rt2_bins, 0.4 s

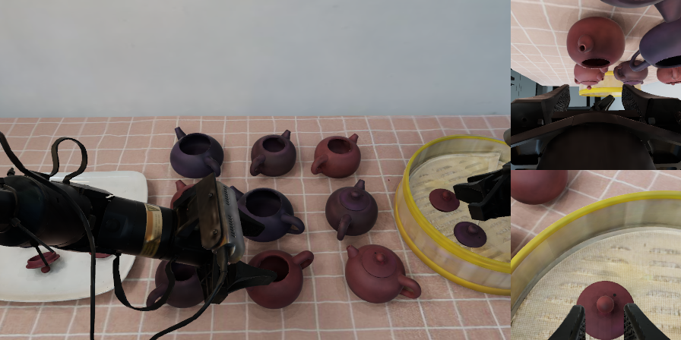R 413 -269 90, 65 37 -67, 49 -87 -1, 21. L 305 33 98, 14 -83 -53, 99 16 1, 64. Camera 17 33 554, 69 1 -73, 0 -100 -1

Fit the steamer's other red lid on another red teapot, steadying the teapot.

0 137 133 110 128 128 128 204 128 128 128 128 128 128 92
